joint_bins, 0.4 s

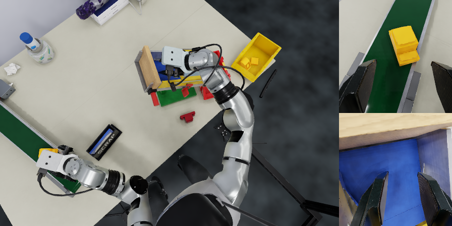R joints -70 -68 30 30 30 33 63, 412 -209 203, 62 53 -59, 75 -62 23, 33. L joints -63 -9 36 -4 35 74 7, 397 248 110, 68 48 -55, 57 -82 0, 61. Camera 136 -33 823, 21 -16 -96, -60 -80 0

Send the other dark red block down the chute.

103 105 131 141 123 132 164 107 128 128 128 128 128 128 128 192
